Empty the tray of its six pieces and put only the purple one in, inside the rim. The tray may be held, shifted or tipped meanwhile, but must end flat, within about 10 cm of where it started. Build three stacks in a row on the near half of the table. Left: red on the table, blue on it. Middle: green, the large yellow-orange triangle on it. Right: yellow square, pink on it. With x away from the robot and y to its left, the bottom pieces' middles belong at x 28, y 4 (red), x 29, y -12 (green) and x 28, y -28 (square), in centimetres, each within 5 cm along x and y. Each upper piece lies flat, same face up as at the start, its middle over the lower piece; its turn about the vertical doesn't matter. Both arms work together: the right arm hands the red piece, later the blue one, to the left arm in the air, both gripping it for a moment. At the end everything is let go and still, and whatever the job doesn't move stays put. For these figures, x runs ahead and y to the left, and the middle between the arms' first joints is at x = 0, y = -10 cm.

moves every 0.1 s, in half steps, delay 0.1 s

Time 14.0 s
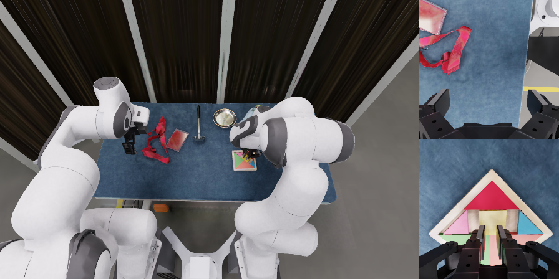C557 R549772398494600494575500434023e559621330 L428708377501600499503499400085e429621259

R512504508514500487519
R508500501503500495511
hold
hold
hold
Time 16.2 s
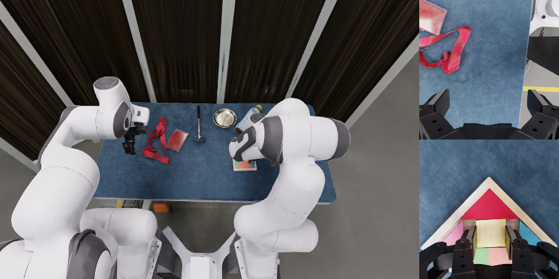C557 R551776399500600500574500432031e558622332 L428708377501600499503499400085e429621259

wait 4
R500490500
R500480500
R494466491500514500490
R490458479500528500490
R476464458500534500490
R467470443500534500490
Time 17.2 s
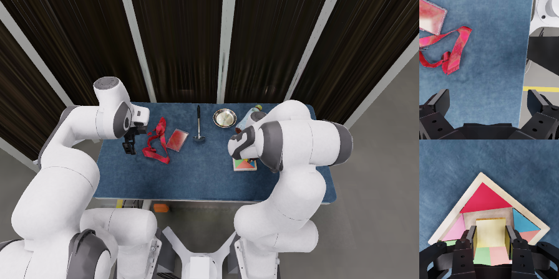C557 R550770397500600500564500423031e556620326 L428708377501600499503499400085e429621259

R477484460500518500490
R477490460500518500490
R475494454500530502490
R476494458500520500490
R474494458502518500490
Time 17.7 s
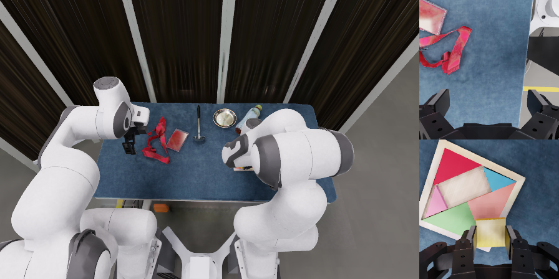C557 R543768385499600499545500411031e552616316 L428708377501600499503499400085e429621259

R473502454502528500490
R477504460502520500490
R474504468502518500490
R476510478500524500490
R475514476500520500490
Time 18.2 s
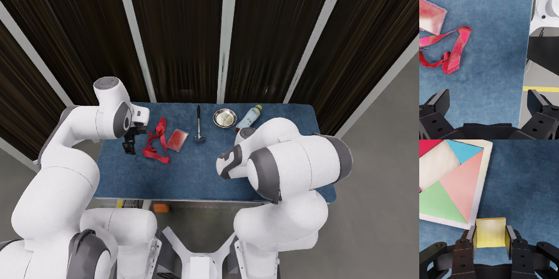C557 R537769376500600500526500403031e549615310 L428708377501600499503499400085e429621259

R484516477502518500490
R499514482500518500490
R499516484500514500490
R498510486502512500490
R498508488502510500490
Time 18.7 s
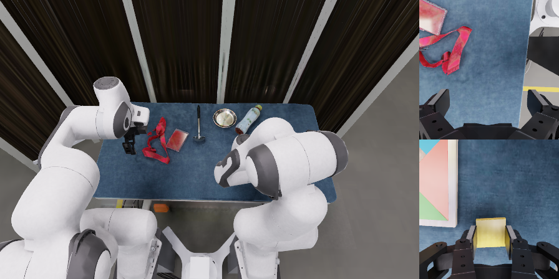C557 R534773370499600500511500401031e549616313 L428708377501600499503499400085e429621259

R501508494
R500512500
R500512502
R500510502
R500506502
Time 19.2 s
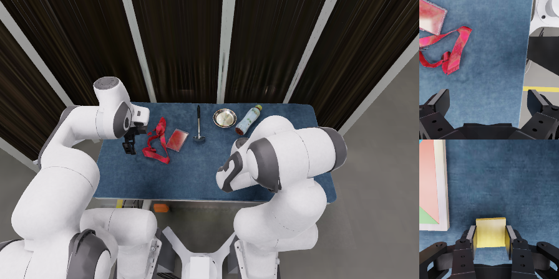C557 R534776369499600500508500400031e550617317 L428708377501600499503499400085e429621259

hold
hold
hold
hold
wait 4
R502500500500500500516 L519510505500484502460
